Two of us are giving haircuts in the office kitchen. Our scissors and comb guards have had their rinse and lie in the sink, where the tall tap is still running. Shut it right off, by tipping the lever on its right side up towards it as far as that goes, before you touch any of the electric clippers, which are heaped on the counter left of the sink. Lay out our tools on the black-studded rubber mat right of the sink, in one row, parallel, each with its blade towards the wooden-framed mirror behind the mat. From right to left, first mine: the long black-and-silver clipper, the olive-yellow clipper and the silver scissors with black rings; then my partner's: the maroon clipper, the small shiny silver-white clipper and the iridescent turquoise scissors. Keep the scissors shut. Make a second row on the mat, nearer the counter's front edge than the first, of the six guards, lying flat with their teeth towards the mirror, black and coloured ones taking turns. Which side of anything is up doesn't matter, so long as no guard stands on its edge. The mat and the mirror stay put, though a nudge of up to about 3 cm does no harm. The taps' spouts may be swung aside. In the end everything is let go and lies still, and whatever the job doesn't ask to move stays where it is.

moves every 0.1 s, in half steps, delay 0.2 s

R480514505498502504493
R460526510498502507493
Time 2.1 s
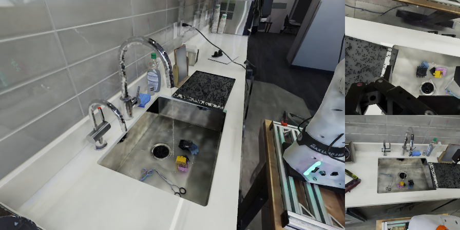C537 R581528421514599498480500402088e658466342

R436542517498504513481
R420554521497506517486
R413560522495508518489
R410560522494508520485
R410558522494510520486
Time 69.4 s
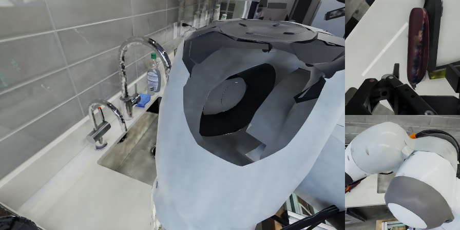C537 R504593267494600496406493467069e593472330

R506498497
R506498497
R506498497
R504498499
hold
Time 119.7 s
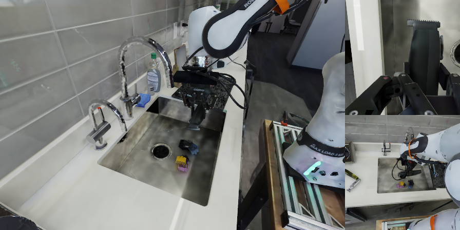C537 R530598378509597479410517540043e614462357

R494504503
R494504503
R496504501
R512504527504508504490
R529504553508516509490
R538502560508520509490
R552498569510522510490
R558490569510524513490
R562486571510526516490
R553486552507522513490
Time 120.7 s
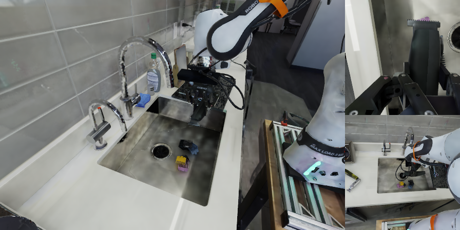C537 R534601388504598483414512549043e616462358

R553486552505522514490
R551486556505524514490
R555488566507526516490
R548490553505522514490
R547490555504522513490
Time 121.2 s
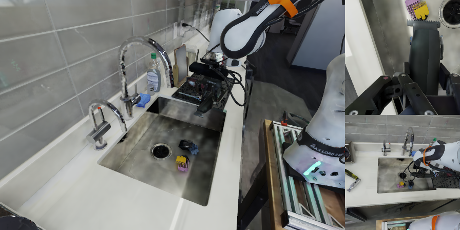C537 R543600401495599488422503562043e624461359

R545490559504522513490
R545490570505524514490
R538492557504520513490
R537492562503518511490
R535492566501518513490
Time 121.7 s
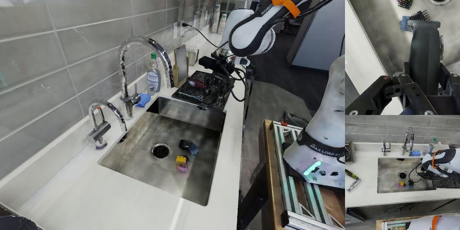C537 R551600414488599493433497574043e628461360

R537494576501520513490
R528494564501518513490
R527498571501518510490
R521500580500518508490
R522502592501520507490
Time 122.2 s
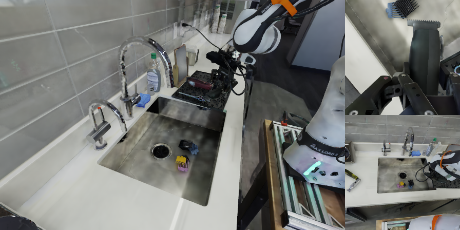C537 R559600427481598497444492583043e630461361

R517502584501516504490
R516504589500516503490
R515506594500518503490
R515506602499520501490
R514506587499516501490
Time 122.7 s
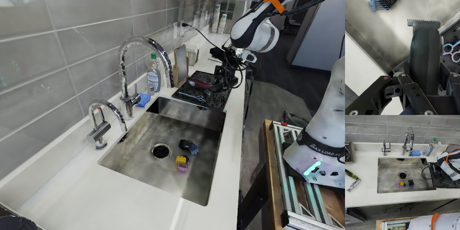C537 R563600440478597500457490590043e626462364

R511506589497514500490
R508506592496516498490
R508504601496518498490
R505504586496514498490
R504506591496514498490
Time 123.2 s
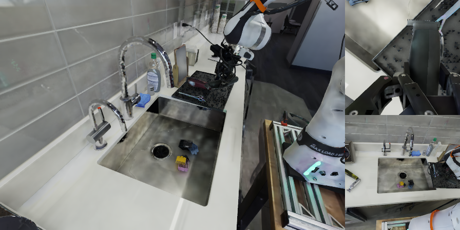C537 R566601457478597503471491595043e616464370

R504506593496516498490
R502506603496518498490
R501504588496514498490
R499506592497516500490
R497506595497518500490
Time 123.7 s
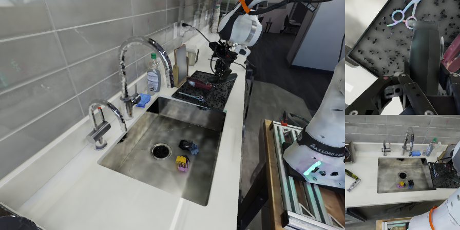C537 R568602470479598504481492598043e607468376

R496504603496522501490
R495504588496518501490
R494504592497520503490
R491504595497520503490
R489504602497522506490
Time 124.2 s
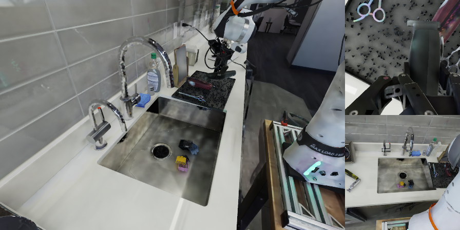C537 R570603485481598505492493599043e599474384

R488504586497518506490
R485504589497518506490
R484504593496520507490
R482504603497522508490
R481502587498518507490
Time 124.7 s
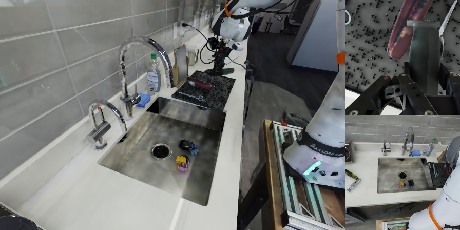C537 R571603500480598507505494600043e595482392

R481504590497518508490
R478504593498518510490
R477504603497520511490
R478502587498516510490
R478504590498516510490
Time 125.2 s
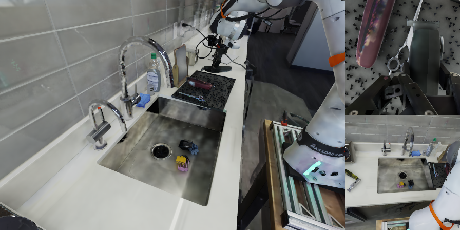C537 R571604515478597509518494598043e593490401

R475504593497518511490
R474502603497520514490
R474502586498516513490
R475508590498516513490
R472512593498516513490
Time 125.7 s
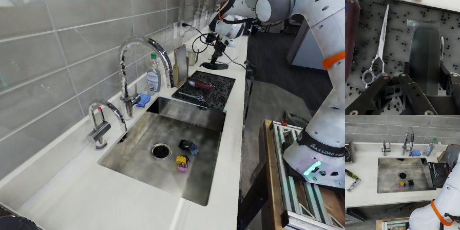C537 R571604531475596512530496595043e593501410

R471514603497518514490
R471512580497514511490
R475538566498510510490
R473564550498506507490
R471558536498504507490
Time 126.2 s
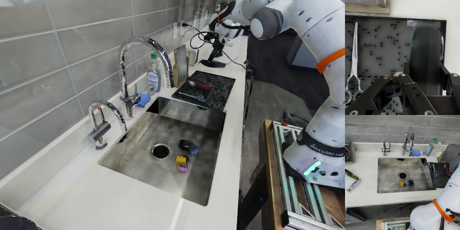C537 R571606546472595515542498591043e598515420

R473568523498500507490
R473572515500498506490
R474560511
R476548512
R476532512503500506490
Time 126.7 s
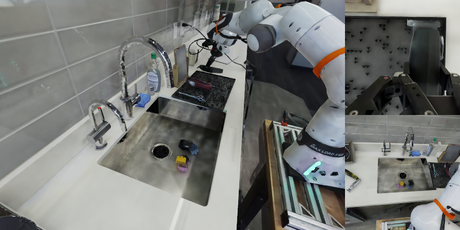C537 R570618549471595514544500590043e600526424

R479522512503500506490
R479510512503500506490
R480504511503500506490
R479502509503500506514
R480502508503500506512
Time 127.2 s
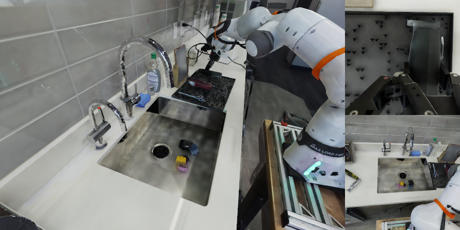C537 R570624550472595514544500590043e600531425

R479502507503498506512
R480504505500498506505
R486508503
R492512500
R497510497
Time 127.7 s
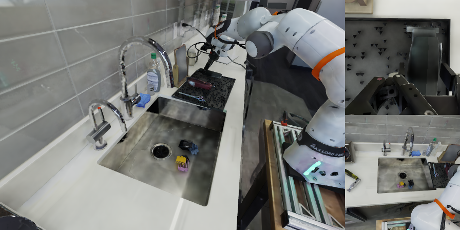C537 R568623551470594515544500590055e601532425

R499506496
R499500496
R499496496
R500494497
R507476493
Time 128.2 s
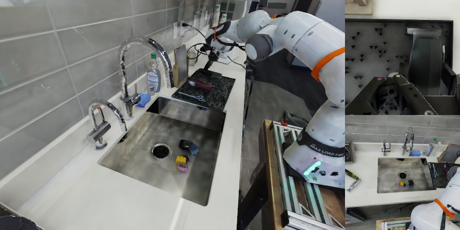C537 R567625551469594514543500590055e601534426

R516456490
R524428482
R532404472
R516402438495500491500
R496410407492498486500
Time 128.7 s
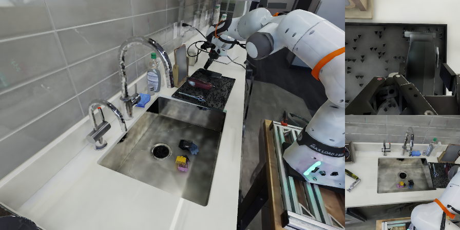C537 R568620552468593515544500590055e601531425

R489442408493498484500
R493472421493498487500
R510494441495502491500
R526504461497502491500
R530504474499504493500
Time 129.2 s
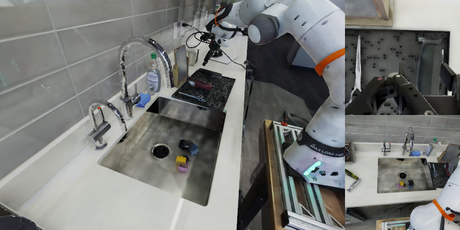C537 R564606545470595513542501591055e596517420

R526500481500502492500
R519500479500500494500
R515508478
R516518479
R516524485
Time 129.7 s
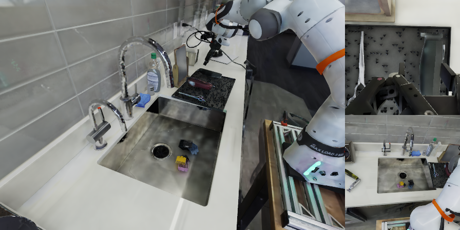C537 R565604543473595514543499590055e595513418

R513520493
R508512500
R501502504
R498498507
R496498507
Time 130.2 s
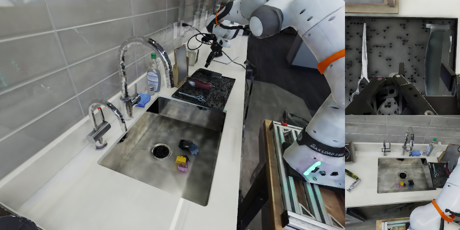C537 R568607540474596512544500590055e594511417

R496498507
R496498507
R496498507
R497498506
R498500504
R500502503
R500502503
